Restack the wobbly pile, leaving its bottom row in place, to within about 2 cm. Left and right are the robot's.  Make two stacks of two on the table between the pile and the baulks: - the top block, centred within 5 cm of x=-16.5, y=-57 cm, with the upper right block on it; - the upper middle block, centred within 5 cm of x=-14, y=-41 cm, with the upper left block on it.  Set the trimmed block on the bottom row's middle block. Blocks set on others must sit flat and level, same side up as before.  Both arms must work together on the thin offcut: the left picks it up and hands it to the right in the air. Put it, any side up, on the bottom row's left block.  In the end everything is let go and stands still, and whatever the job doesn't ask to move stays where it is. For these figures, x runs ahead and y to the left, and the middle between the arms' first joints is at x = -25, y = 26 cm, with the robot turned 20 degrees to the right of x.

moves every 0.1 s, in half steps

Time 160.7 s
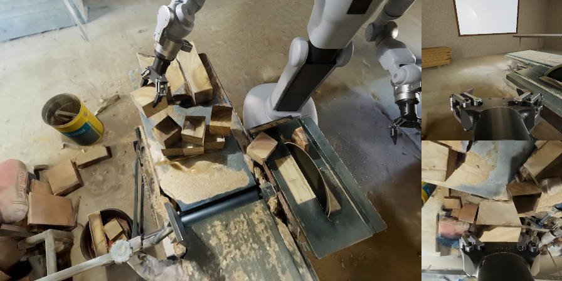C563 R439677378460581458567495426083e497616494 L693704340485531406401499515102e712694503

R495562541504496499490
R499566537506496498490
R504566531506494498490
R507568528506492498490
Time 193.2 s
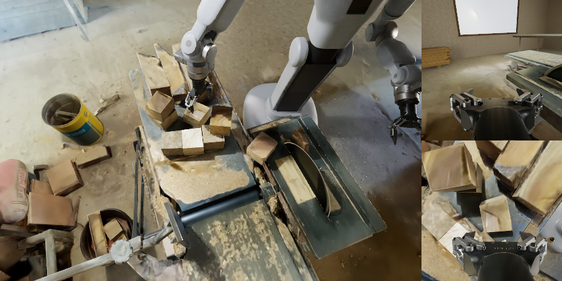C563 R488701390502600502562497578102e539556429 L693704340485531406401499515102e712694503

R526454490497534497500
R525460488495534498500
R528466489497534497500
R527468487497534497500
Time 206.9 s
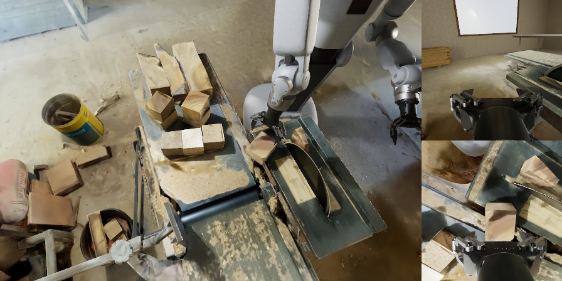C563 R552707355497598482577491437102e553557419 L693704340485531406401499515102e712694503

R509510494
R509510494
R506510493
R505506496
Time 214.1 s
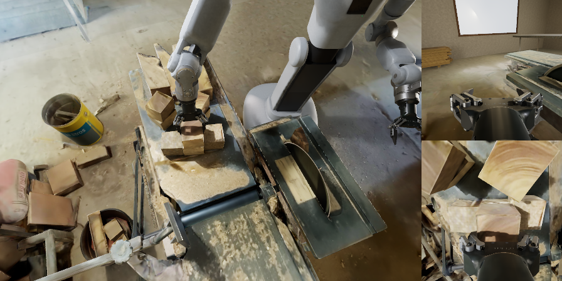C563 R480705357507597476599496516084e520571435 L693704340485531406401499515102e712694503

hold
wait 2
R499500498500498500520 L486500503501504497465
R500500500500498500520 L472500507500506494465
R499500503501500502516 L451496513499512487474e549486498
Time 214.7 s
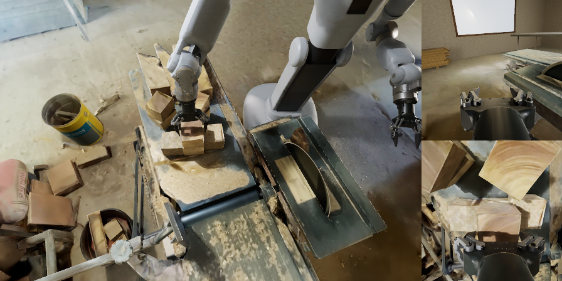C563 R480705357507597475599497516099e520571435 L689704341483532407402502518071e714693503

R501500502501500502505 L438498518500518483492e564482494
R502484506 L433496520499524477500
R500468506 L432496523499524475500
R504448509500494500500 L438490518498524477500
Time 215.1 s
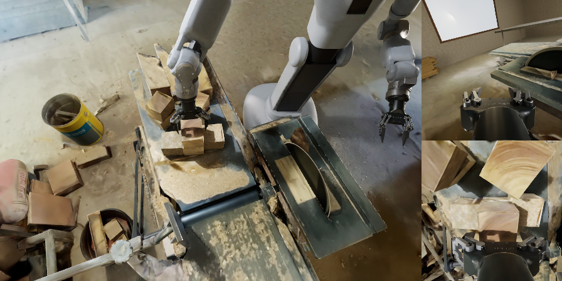C563 R481700357508597475598497517102e521569436 L676704345474535410408518533067e726690501

R509434512499490498500 L443490518500524478500
R506446509499492498500 L463492510500516483500
R520454503499486498475 L461490511498516484500
R540452504499476496475 L456494515498520479500
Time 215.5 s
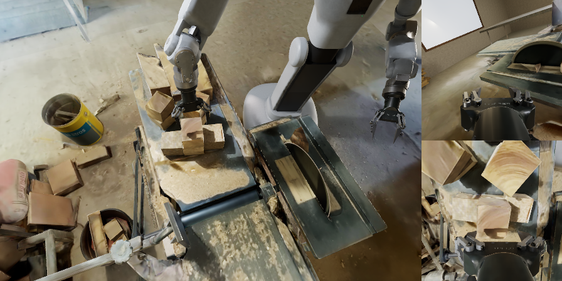C563 R485689358512596475596495527089e522563440 L668703348468539414416531545067e733688495

R536458499497480497481 L464492512500518483500
R538466498497482499495 L461492511499520481500
R552470501499478496500 L452490515499524477500
R562466495497474497500 L446490517499526475500
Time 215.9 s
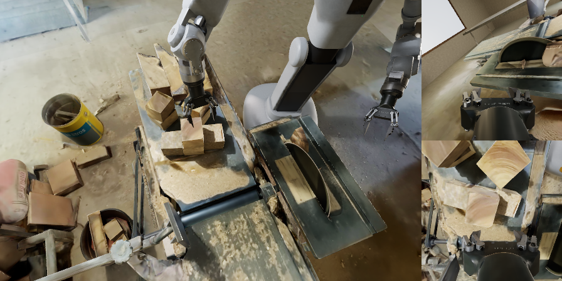C563 R494682356518595474591494542077e525558443 L659702351461544419430543557067e741685487

R562470493497474497500 L448488516498526473500
R568474493498474494500 L448492516498528473500
R565476491498474494500 L448488516499528475500
R565480491497474497500 L452492515498526473500
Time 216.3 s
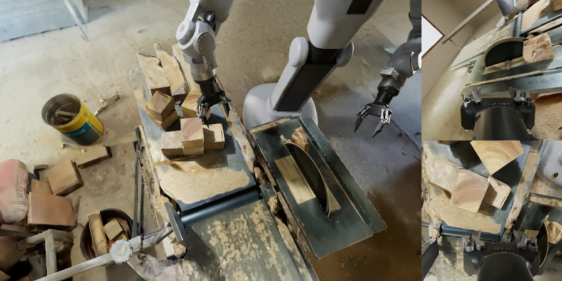C563 R507676354526593476581492558077e527555444 L649700354456552427453556569067e745682474

R567480491497474497500 L452490515498526473500
R570482492497474497500 L448492514501526476500e455526457
R567484491497474497500 L451488511499526477500e470510441
R568486493499474496500 L449492512499526477500
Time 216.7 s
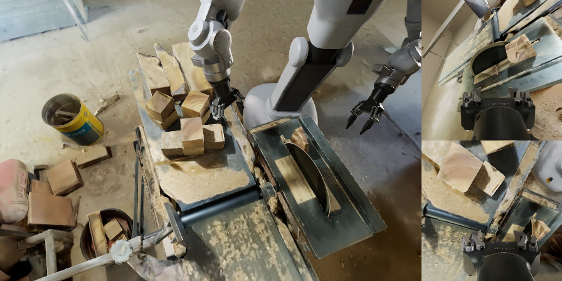C563 R521673351533592478568493573077e530554443 L639699358453561436479562575067e738685464

R567488491499474496500 L453494512499526475500
R567490491497474497500 L457496511498526473500e474492424
R567490491497476497500 L456498509498526473500e459498430
R570492492499476496500 L449496512500526474500
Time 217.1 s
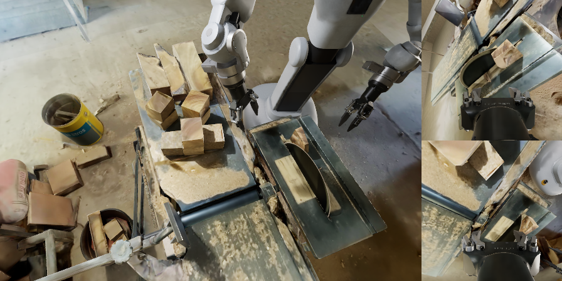C563 R535670348539590482554493584077e532553441 L630698360455570445506564576067e733683448

R570492492499474496500 L454496508500526472500
R567494491499474496500 L454496508498526473500e456484427
R565494490497474497500 L455500507498526473500e450486434
R567496491497474497500 L452502510500526474500
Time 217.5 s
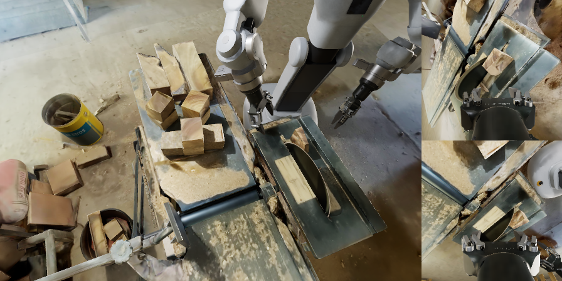C563 R550668346545588487537494593077e534554437 L621698362460578453533561572067e725678432

R567496491497476497500 L457500504500526472500
R567496489497476497500 L457502504498526473500
R567496491497474497500 L458502502498526473500
R567498491497474499500 L458506504500526472500e475412409
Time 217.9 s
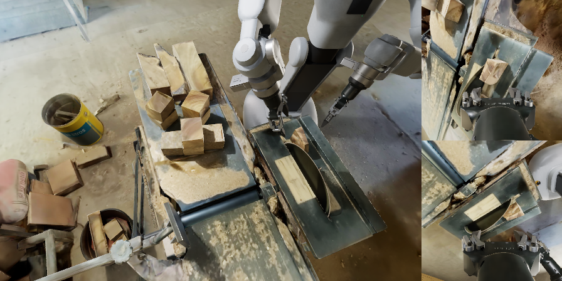C563 R564666343549587493520497598077e537555432 L611698364467585460558552563067e716669417

R567500489497474499500 L459504499498526473500
R567500489497474497500 L462508496498524473500
R565502490499474496500 L461510500500524472500e451404431
R565502490497474497500 L465512494499524470500e444406440
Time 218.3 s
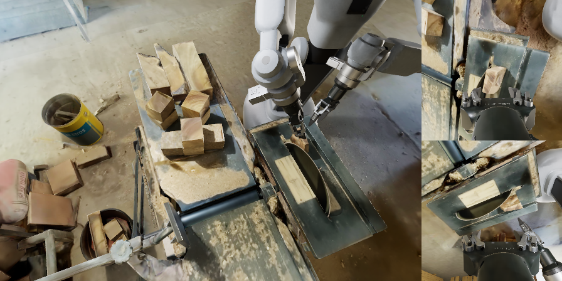C563 R578666341553585500501499600077e542557426 L603699365477591465578539550067e708651402

R567504489497474497500 L466512490497526471500
R565506491497474497500 L470522490498524473500
R556508491497476499500 L477524490499520477500e445440474
R539506495498482501500 L486518491500512483500e464442480
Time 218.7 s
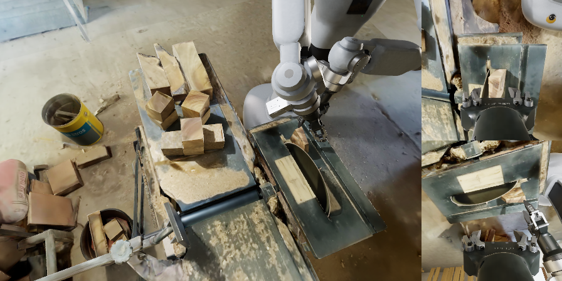C563 R591666339554584507483502599077e546561419 L596703364487594468590524535067e696639395

R530508495497486499500 L495510487496506491500
R527508498499486498500e502520482 L497512493498504494500
R525510499500488500500 L499512496500504496500e490460491
R523506498499490498500 L497508497500504496500e491448488
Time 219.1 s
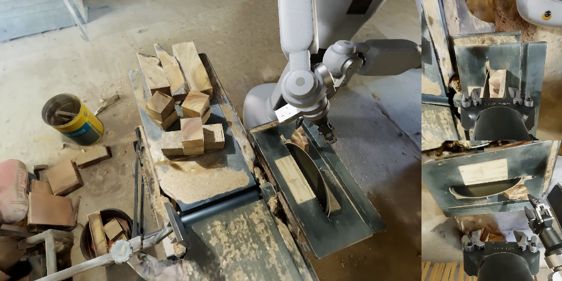C563 R597667338555583511475504597077e548564416 L595705364490594468593521532067e693632393

R515506500500490500500 L502502488496502495500
R509506501 L499504496
R509508501501496502500 Le495462493
R507510502500494500500e490514495 Le497450493
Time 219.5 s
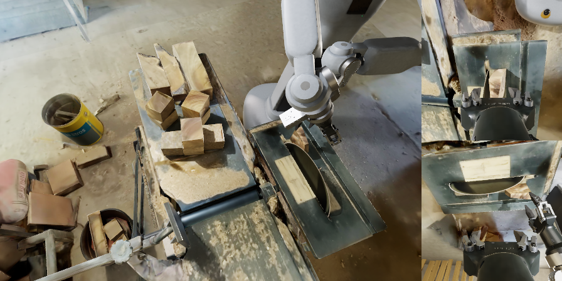C563 R600668337554583513470505595077e549565414 L595706363491594467593520531067e692626392

R508512503500494500500e487516494 L503496492
R509510501500496500500
R507508502
R503506501 Le497472497
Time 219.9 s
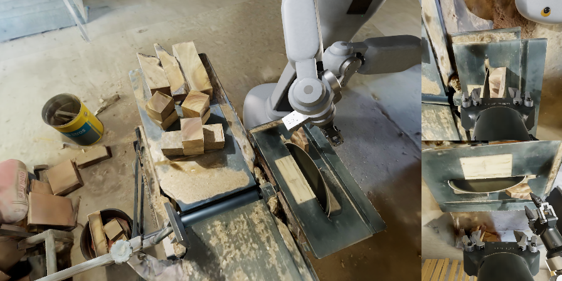C563 R601669337554583514468505595077e548567413 L595706363491594467593520531067e692623392

R499504503 Le497472497
R499504503 L500498496
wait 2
R499502503
hold
L499512498
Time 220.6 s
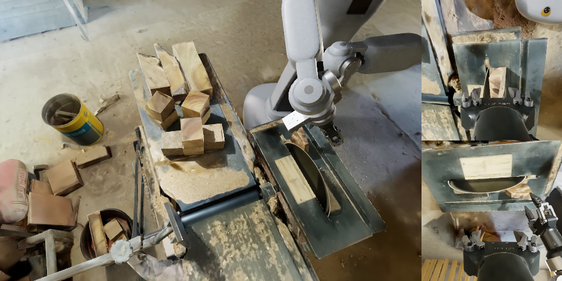C563 R601669337554583514468505594077e548567413 L595706362491594467593520531067e692620391

L500524496
L502536493
L498538490e489502500
L496532491e489498500
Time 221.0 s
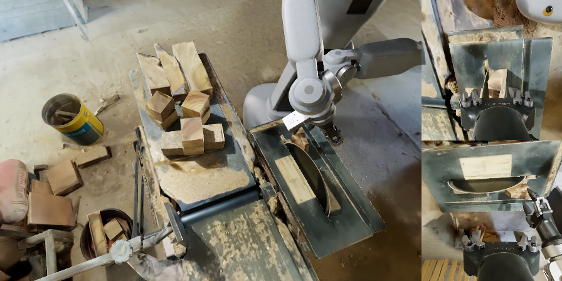C563 R601669338554583514468505594077e548567413 L595713361491594467593520531067e691622392

L499524487
L499518492
L500518496
L499510496502500499460
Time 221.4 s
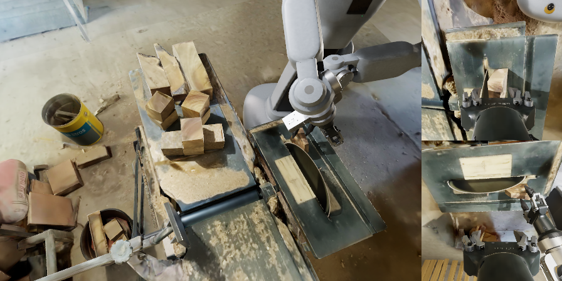C563 R601669338554583514468505594077e548567413 L594716360491594467593520531062e690623392

L499504498502500499460
L500502500500500500460
L499500503500500500477
L501500504500500500483
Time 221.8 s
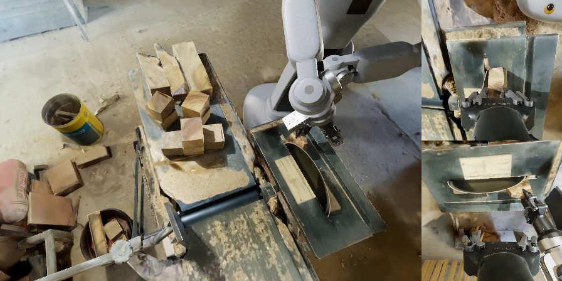C563 R601669338554583514468505594077e548567413 L594716359491594467593519531030e689623392

L501498504500502500485
L501490504500502500485
L502480499500500500485
L501466497
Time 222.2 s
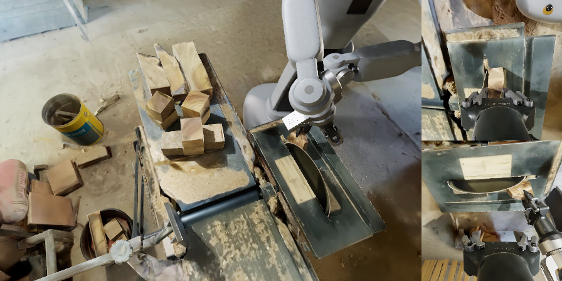C563 R601669338554583514468505594077e548567413 L594714360492594467593519531030e690621392

L499458498
L499472498e501474497
L499488498e502482499
L503498497
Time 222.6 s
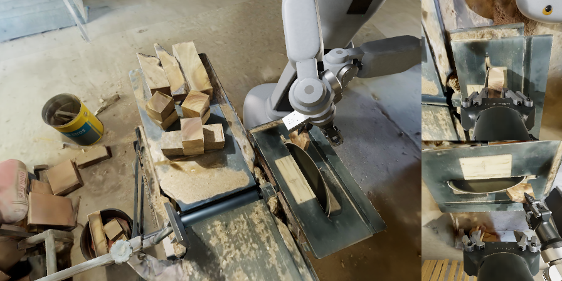C563 R601669338554583514468505594077e548567413 L595709360491594467593519531030e690618391

hold
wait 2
L504490499498506501490
L505484496498512501490
L519480488496522500490
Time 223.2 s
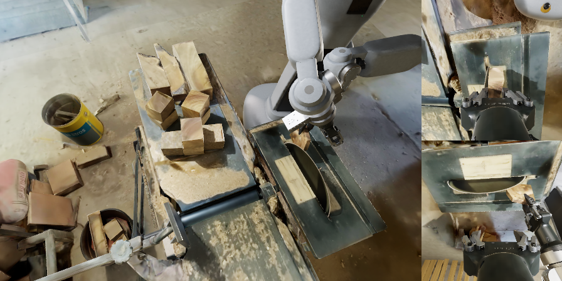C563 R601669338554583514468505594077e548567413 L595708359489594467595520524030e693616391

L530478484494530500490
L540478482494534500490
L538478483493536498490
L536476483492536497490
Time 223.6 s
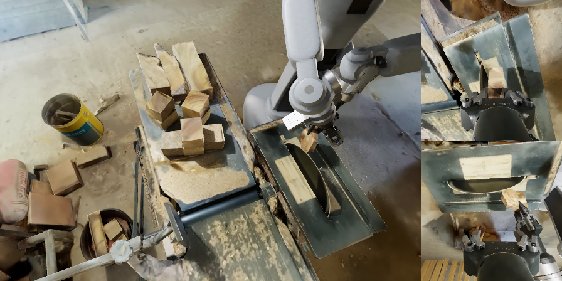C563 R601669338554583514468505594077e548567413 L602703355481592466598520499030e705612392

L535478484492534497490
L534478482494534496490
L532478483494534496490
L527476481492534497490e543492511
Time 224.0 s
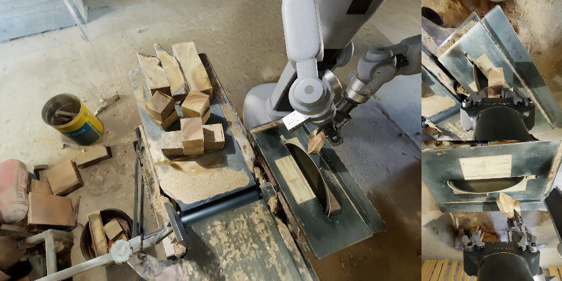C563 R601669338554583514468505594077e548567413 L608698352475591467595516472030e714607394

L526478483493534494490e537492511
L520478486495534493490
L521476481493534494490
L520478479493530494490
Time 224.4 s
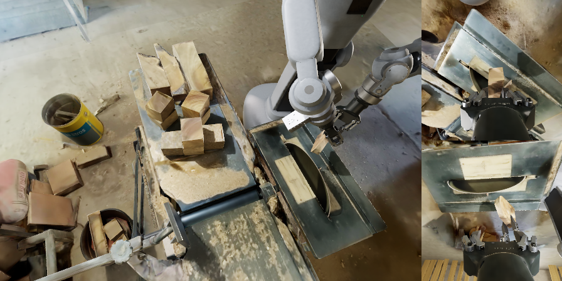C563 R601669338554583514468505594077e548567413 L611694349471591471585510448030e719604396

L519480484495526493490
L512480487495526493490e500452506
L511480485495524493490e494442507
L512478482494524491490
